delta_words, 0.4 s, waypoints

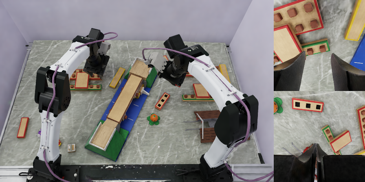R 177 791 527, -17 95 27, 41 -18 89, 0. L -166 896 639, 8 96 27, 96 0 -28, 46. Camera 974, 3 85 52, 100 -3 0

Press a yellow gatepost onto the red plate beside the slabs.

R right 31 up 14 near 5 tipaway 2 cw 13 tipleft 3 L right 62 down 8 near 2 tipnear 1 cw 5 tipright 1 open 1
